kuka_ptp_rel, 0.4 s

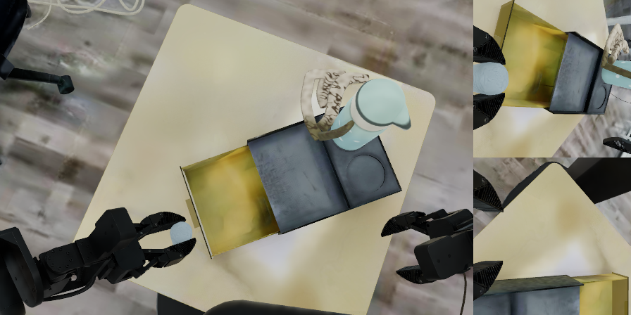R joints 40 -63 2 -127 19 3 62, 150 -238 144, -16 40 -90, 93 37 0, 62. L joints 20 76 -45 -122 35 2 -5, 172 144 130, 26 -70 -67, -85 -50 19, 36. Camera 162 45 967, 18 0 -98, 3 -100 0

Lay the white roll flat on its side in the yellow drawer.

R: GRIP(61.4)
L: PTP_REL {A1 -5.13, A2 -8.64, A3 8.39, A4 -8.59, A5 25.23, A6 31.79, A7 15.51}
L: GRIP(0.0)
